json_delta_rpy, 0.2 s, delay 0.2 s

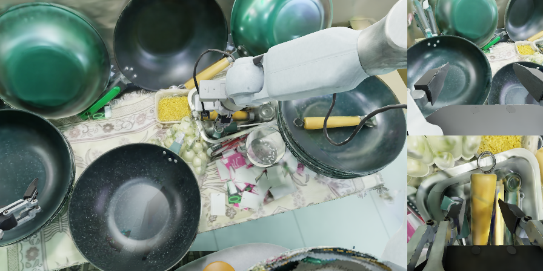R 528 -138 39, 26 13 -96, 93 -29 21, 50. L 418 327 291, 79 -23 -57, -28 -96 0, 92. Camera 140 34 939, 35 -12 -93, -33 -94 0

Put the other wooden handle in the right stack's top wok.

{"right": {"position": {"x": -0.2, "y": -0.1, "z": 0.0}, "rotation": {"roll": -0.2, "pitch": 0.1, "yaw": 0.0}, "grip": 0.00}}
